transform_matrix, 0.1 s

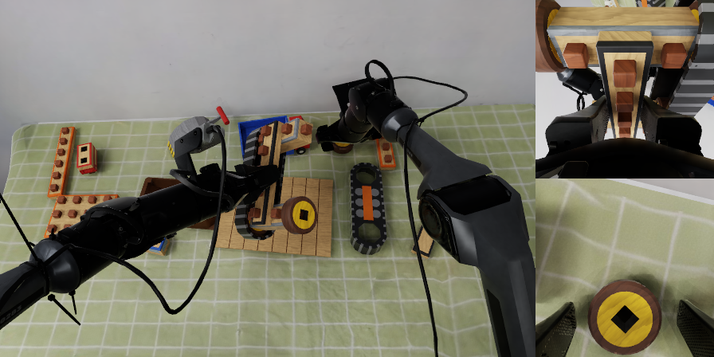R 552 -128 17, 32 8 -94, 26 -96 0, 78. L 333 32 220, 56 -75 -36, 32 59 -74, 31. Camera 13 -3 711, 54 5 -84, 1 -100 -5
right matrix: 0.909 0.264 0.323 0.552 0.250 -0.965 0.084 -0.128 0.334 0.004 -0.943 0.017; gripper: 0.078
left matrix: -0.766 0.321 0.556 0.333 -0.296 0.592 -0.749 0.032 -0.571 -0.739 -0.359 0.220; gripper: 0.031

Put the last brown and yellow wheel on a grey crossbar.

right matrix: 0.905 0.264 0.334 0.554 0.248 -0.965 0.090 -0.126 0.346 0.001 -0.938 0.019
left matrix: -0.766 0.321 0.557 0.334 -0.296 0.592 -0.750 0.032 -0.570 -0.739 -0.358 0.220; gripper: 0.018
